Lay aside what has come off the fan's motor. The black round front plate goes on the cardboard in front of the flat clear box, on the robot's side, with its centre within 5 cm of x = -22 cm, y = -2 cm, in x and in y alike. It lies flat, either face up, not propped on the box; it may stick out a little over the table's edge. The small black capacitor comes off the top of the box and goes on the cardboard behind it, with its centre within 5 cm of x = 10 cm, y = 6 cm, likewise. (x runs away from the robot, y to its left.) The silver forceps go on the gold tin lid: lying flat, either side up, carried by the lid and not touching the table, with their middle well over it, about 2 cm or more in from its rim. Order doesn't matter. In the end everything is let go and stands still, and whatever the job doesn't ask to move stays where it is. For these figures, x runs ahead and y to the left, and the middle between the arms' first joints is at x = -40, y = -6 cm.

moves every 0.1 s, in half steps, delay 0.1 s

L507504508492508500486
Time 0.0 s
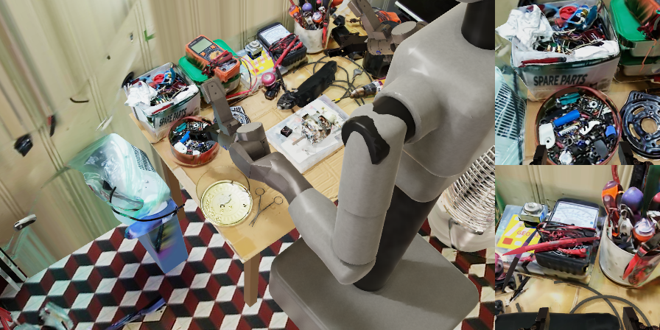C557 R568775531441558555568499574070e662734435 L476776456456559567585502553070e551735346

L515510515484518501486
L519510526479526502491
L520514529475528501500
L520514529473530502500
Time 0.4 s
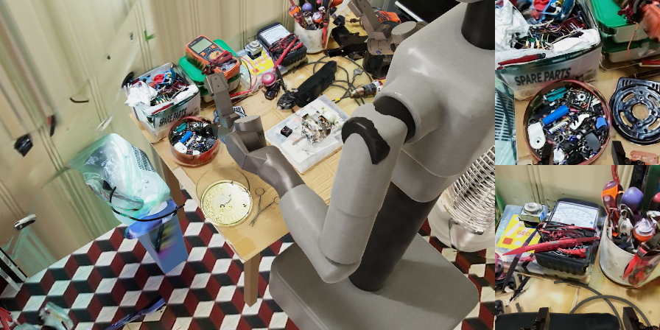C557 R568775531441558555568499574070e662734435 L479778459465568565591508541057e543734347

L520512531475530503500
L520512531475530503500
L520514529473530502500
L519512528473530502500
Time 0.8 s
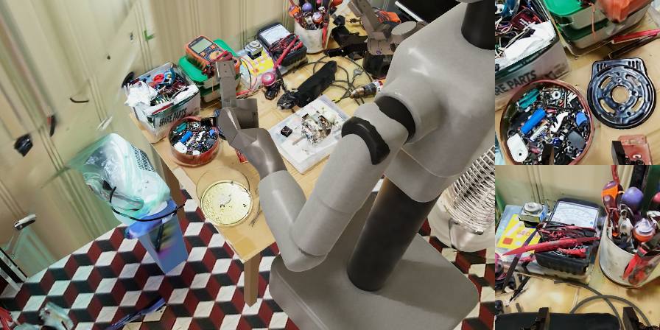C557 R568775531441558555568499574070e662734435 L485782465478579557597514518057e528731352

L519512528473530502500
L516512530473528502500
L516514530473528502500
L515514528475530503500
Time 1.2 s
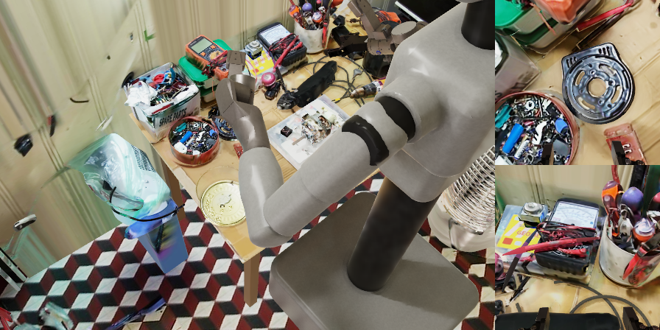C557 R568775531441558555568499574070e662734435 L490785470489589544599515494057e514725362

L513514525475530503500
L513516525472530504500
L512516529472530504500
L514516530475530503500
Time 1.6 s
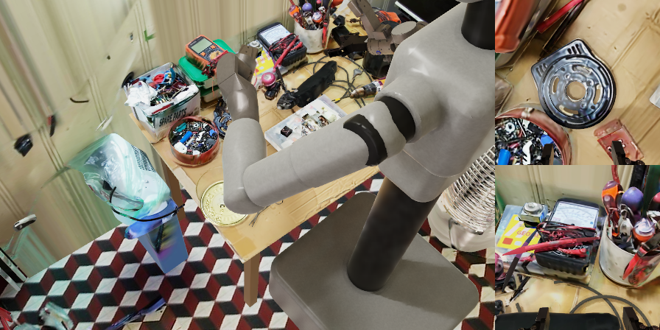C557 R568775531441558555568499574070e662734435 L495789475497596528595512471057e504717377

L511518527475528503500
L509522524472528504500
L508524522474528505500
L501512515485518503500
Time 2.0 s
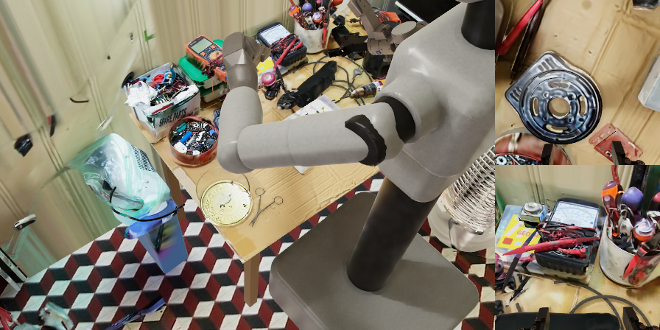C557 R568775531441558555568499574070e662734435 L499795480500600508585504447057e502708394

L496514507493508503500
L497520504496504501500
L502522502494504501500
L500518502
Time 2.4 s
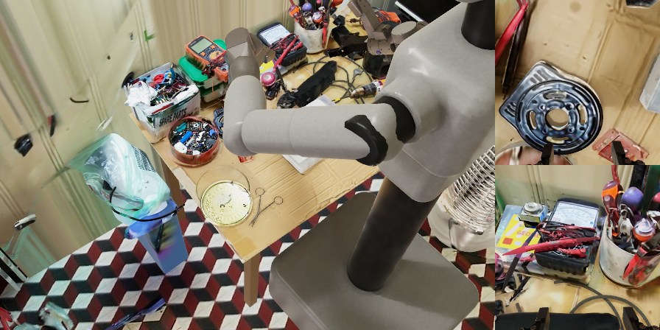C557 R568775531441558555568499574070e662734435 L500798481500600503582502443057e505706401

L499514504498504502500
L500514502
L502516502496502501500
L502516500496502499500
